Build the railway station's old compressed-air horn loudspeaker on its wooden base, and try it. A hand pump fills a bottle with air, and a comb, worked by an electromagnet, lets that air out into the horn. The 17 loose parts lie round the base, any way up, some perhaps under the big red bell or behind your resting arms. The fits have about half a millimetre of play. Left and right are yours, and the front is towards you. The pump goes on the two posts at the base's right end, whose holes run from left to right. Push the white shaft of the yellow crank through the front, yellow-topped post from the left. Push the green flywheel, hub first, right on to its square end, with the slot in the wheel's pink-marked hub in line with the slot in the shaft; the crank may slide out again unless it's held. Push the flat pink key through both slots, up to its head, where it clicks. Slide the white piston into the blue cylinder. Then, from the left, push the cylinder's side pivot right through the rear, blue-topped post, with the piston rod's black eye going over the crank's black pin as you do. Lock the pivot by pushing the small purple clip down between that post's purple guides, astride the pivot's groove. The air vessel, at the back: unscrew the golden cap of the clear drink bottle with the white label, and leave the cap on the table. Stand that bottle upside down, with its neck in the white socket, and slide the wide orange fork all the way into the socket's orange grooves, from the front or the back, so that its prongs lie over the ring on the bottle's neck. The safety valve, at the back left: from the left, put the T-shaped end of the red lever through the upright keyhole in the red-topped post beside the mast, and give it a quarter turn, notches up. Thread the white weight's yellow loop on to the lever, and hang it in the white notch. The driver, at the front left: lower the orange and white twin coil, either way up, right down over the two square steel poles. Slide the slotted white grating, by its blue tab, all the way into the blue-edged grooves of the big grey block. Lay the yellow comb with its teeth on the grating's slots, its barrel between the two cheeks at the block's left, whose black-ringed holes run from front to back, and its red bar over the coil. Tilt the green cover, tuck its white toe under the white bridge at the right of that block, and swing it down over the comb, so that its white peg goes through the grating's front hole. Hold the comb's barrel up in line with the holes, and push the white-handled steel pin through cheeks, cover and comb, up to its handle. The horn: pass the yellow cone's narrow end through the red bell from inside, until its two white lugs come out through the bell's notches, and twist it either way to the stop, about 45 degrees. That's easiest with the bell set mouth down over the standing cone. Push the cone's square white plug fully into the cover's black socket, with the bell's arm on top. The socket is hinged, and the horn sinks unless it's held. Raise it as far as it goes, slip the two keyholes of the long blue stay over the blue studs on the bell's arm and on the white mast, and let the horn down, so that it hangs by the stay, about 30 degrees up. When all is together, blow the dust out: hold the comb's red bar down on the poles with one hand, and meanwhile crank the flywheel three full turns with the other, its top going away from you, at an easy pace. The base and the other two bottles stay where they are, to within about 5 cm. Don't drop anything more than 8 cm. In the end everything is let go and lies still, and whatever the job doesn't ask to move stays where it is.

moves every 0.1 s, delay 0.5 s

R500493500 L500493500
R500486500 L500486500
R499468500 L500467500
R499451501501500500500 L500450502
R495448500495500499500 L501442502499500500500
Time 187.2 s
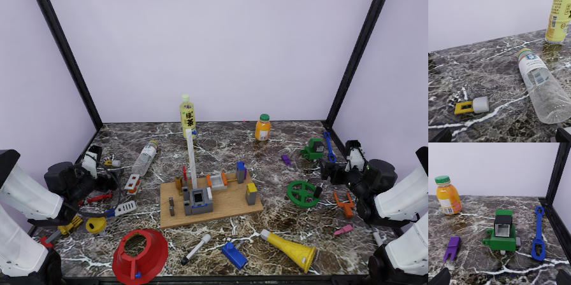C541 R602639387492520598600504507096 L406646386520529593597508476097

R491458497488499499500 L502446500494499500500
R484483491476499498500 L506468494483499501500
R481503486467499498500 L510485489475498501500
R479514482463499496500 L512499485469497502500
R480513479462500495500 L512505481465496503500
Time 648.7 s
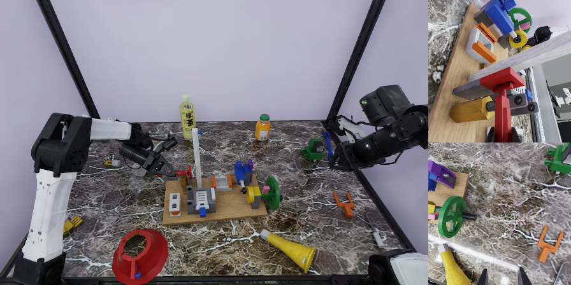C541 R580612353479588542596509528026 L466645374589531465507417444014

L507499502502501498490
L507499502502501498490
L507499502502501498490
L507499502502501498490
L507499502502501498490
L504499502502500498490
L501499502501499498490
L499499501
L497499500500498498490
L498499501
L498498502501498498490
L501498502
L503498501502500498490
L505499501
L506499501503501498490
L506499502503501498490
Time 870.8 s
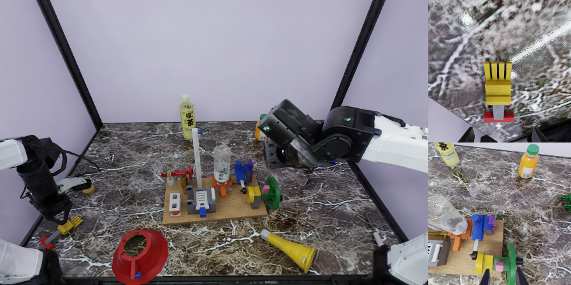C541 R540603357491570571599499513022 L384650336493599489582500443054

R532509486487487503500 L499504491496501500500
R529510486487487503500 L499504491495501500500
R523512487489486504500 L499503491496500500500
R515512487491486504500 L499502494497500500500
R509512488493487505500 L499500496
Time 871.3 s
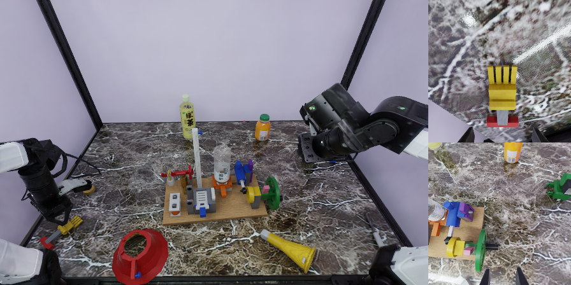C541 R560603357489578561599502515022 L383652337492599490582501443054

R503508490494488505500 L500499498
R500505492496489506500 L500499498
R497503494497490506500 L501499498
R496503494498491506500 L501499498
R495502495498492505500 L501499498
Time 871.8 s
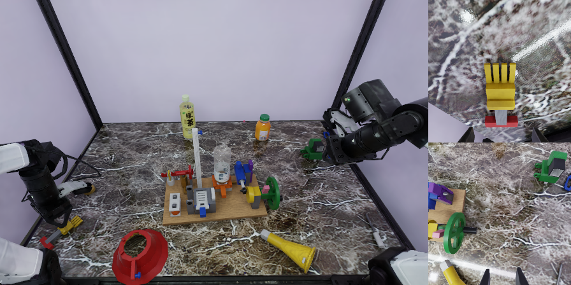C541 R576608355488586550598503518022 L383653335491599488582500442054

R495502495499493505500
R496502495499494505500
R496503496499494506500
R494501496499495506500
R491498496500495506500
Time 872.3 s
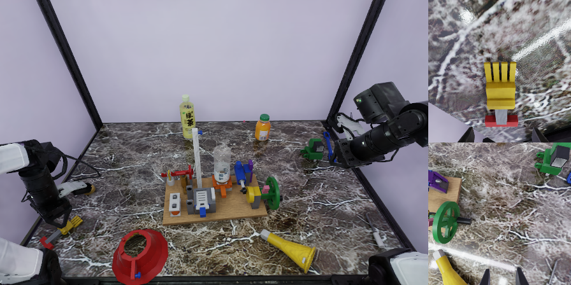C541 R581610354486588544597504523022 L383653335491599488582500442054

R489497496501495506500
R489497497501495506500
R489497497501495506500
R489497497501496506500
R491497498501497505500
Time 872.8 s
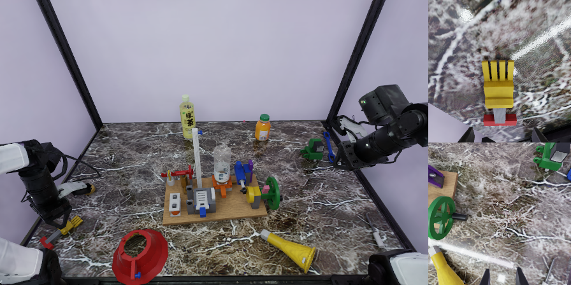C541 R583612354485590542597505524022 L383653335491599487582499442054

R493497499501498504500
R495498500
R497499501
R499499502
R500499502
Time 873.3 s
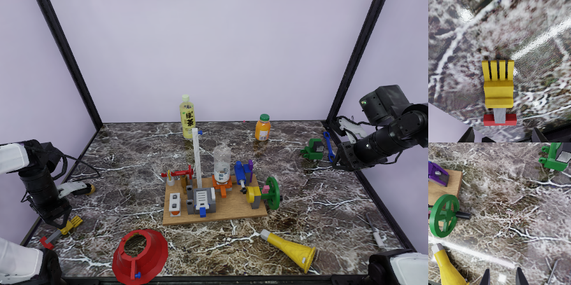C541 R582612353482589541596507527022 L383653335491599487582499442054

R500499502
R500499502
R500499502
hold
hold
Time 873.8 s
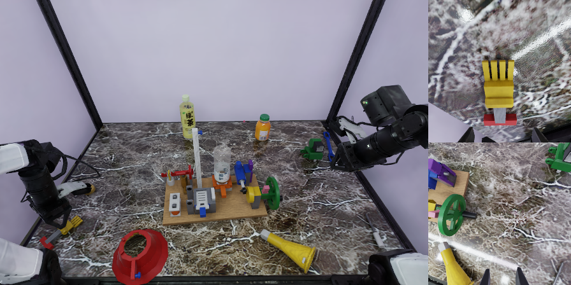C541 R580612352479589541595510528022 L383652335491599487582500442054

hold
L499504501
L499508501
L498515501
L497519502
L496521504
L496516506
L496514506
L496513506
